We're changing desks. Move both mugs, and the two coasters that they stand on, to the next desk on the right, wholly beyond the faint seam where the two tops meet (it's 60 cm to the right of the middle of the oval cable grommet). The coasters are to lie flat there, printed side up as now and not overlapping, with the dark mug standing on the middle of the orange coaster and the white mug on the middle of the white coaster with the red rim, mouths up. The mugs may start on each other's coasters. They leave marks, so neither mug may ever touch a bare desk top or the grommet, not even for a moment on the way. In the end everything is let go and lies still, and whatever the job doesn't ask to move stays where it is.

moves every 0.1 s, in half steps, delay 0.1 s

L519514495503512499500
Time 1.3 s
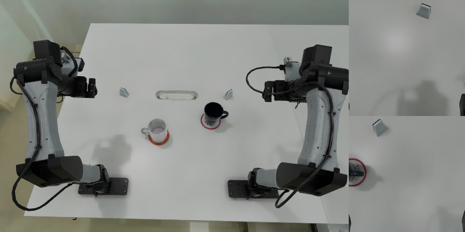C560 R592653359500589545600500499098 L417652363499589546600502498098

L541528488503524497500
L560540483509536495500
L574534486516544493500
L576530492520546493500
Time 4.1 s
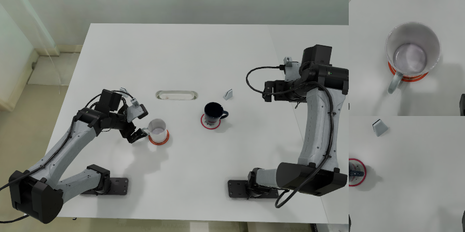C560 R592653359500589545600500499098 L466689345553579531551498414098

L512494503505506493500
L512494503504506495500
L512496503504506495500
L510496502504506495500
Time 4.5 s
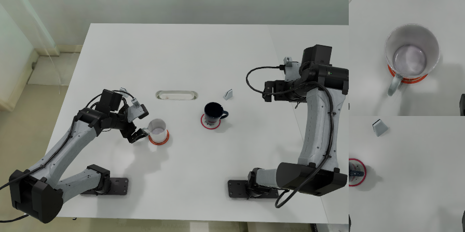C560 R592653359500589545600500499098 L467688346554578531551499414098

L510496502502504494500
L506498500
L504498500
hold
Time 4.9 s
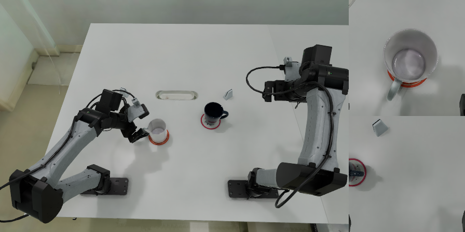C560 R592653359500589545600500499098 L468688346556577531549499413098

hold
hold
L508522501
L519546501
L530566505
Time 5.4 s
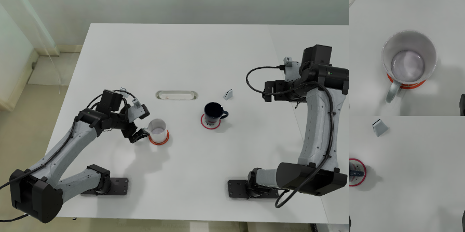C560 R592653359500589545600500499098 L469690345557576530548498412098

L533570515
L537550532506492500500
L538530541509490499500
L541514548512488498500
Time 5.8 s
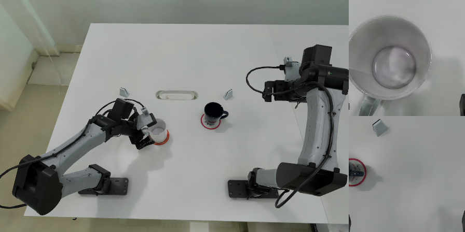C560 R592653359500589545600500499098 L475702344557578524544496410098

L541510548510488497500
L540512546507488498500
L538512545506488500500
L528500537507490498500
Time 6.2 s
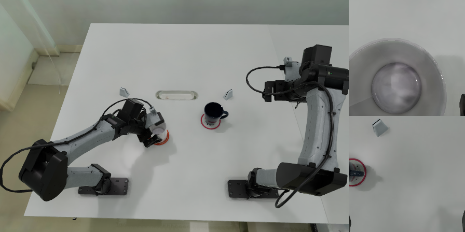C560 R592653359500589545600500499098 L481707348557578526545497411098

L517486533508490497500
L509478527508492497500
L505478526507492498500
L504480523505492498494
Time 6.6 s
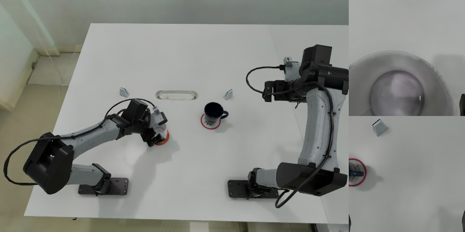C560 R592653359500589545600500499098 L484708349557578527546497411098

L504480523505492498494
L502484518504494500488
L500492511502496501488
L498498506502498501488
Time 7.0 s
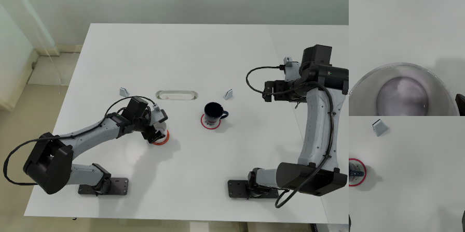C560 R592653359500589545600500499098 L485706352557577530548499412086

L497502501499498502488
L498504499499498502488
L498504499499500502494
L498504499500498500494
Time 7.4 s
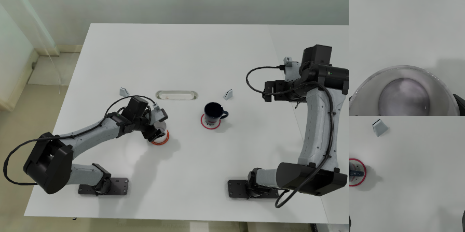C560 R592653359500589545600500499098 L485706352557577530548499412080

L498502499500500500494
L498502499500500500504
R473514498500492500500 L498478499
R448530496498486499500 L498452499
R438534495498484499500 L498440499
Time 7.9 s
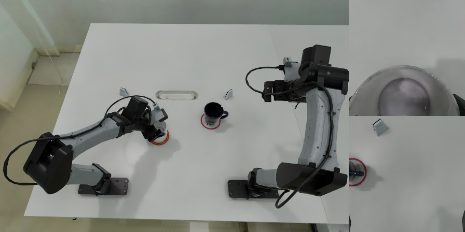C560 R591654359499590544600500501098 L484705352556577530548499412080

R433532495503484499500 L490422503
R434528498505486498500 L485408505505502493500
R432530497505486498500 L479406509507502492500
R432532499505486498500 L461416512507506492500
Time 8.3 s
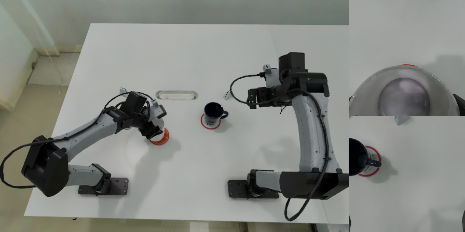C560 R578661358494591541599501514098 L482699353552580530551499414080

R433534501505486498500 L446432511506510491500
R435532502505486498500 L437444507505512493500
R433532501507486498500 L436448505506514491500
R430532502507486498500 L440444504508518490500
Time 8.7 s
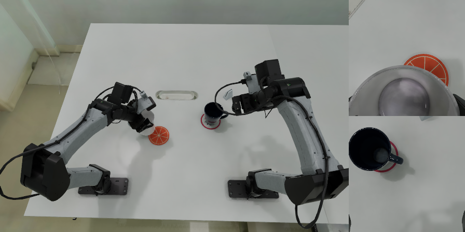C560 R566668357490592538597500525098 L470693357550581532555498417080

R433532501507486498500 L447442505509520488500
R430532502506486500500 L446440507511520489500
R429534504506486500500 L447444505509522488500
R429538504504486500500 L449452504507522488500
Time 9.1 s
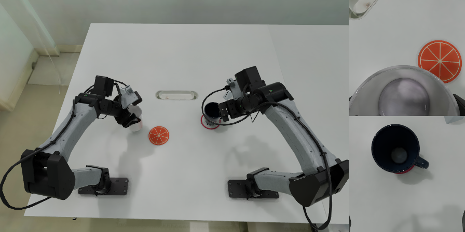C560 R554674356486592538593499536098 L457688360550580533556499417080

R429542506503486499500 L447456503505520487500
R427544505503486499500 L448456501507520488500
R429542506503486499500 L450454502507520488500
R427540505503484499500 L454452503507520488500
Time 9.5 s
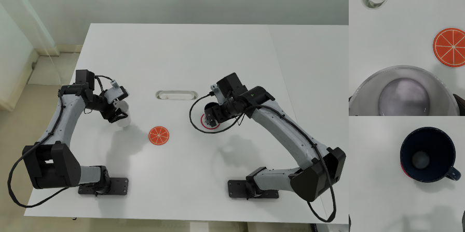C560 R542680355483592535589499546098 L444685364550580532556498417080

R427540505503484499500 L458454503508520486500
R426542503503484499500 L483460495508518486500
R426544501503484499500 L505468487506518485500
R426544501503484499500 L524470484507516483500
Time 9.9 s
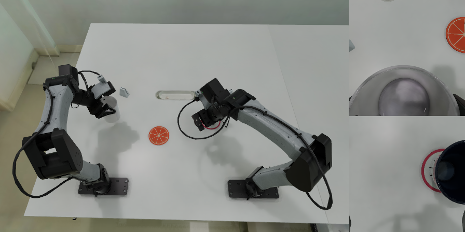C560 R530687354480592532583499555098 L433682366550581531554500416080

R426544503502482501500 L527470487505514483500
R424544502502482501500 L527470491507510483500
R422544501502482501500 L526470495507510483500
R418540500502480501500 L523474496506508485500
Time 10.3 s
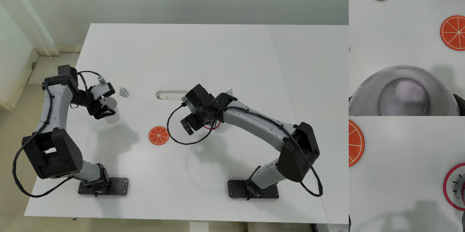C560 R519695354478593529578499563098 L434681365552580529550499414080

R416536501504478501500 L519478497505506487500
R412530504505478504500 L512486496504502491500
R411526503504476506500 L507492498502500494500
R409526503504476506500 L503496499
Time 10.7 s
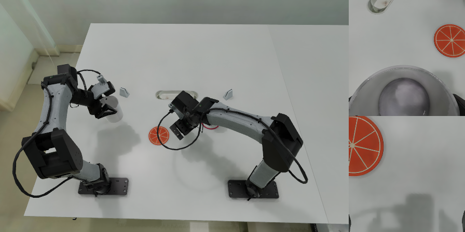C560 R508703353477594526571498570098 L437679364557577529548498412080

R409528501502476505500
R434518500502480505500
R441516498502482505500
R445514498501482503500
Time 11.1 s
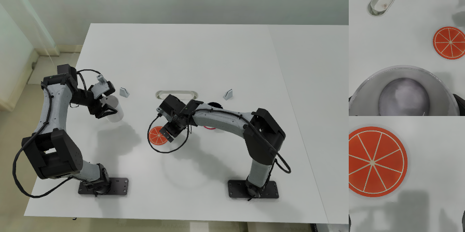C560 R497709353475594524564498576098 L437678364558576529547498412080

R441514498501482503500
R452512496501484503500 L498504499
R462512493501486503500 L498504499
R465508495501488503500 L498504499
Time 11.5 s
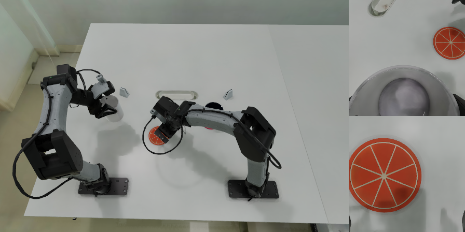C560 R491711353473594522560498580098 L437678364558576530547498412080

R463508496500488504500 L498504499
R465508495499488502500 L500504500
R468508494499490502500 L500504500
R468506494499490502500
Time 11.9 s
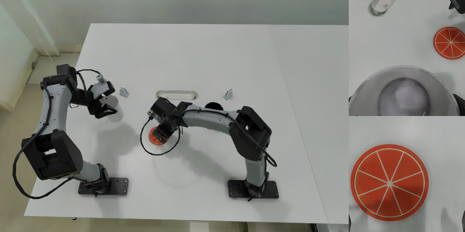C560 R487713353472594522557498582098 L437678364558576530548498412080

R471508491499490502500
R473508492499490502500
R479506494499492502500
R483502495499492502500
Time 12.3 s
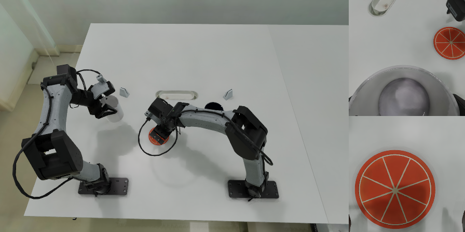C560 R485714353472594521556498583098 L437678364558576530548498412080

R485500494499494502500
R485498494499494502500
R487500495499494502500
R487500495499494502500
R490502494
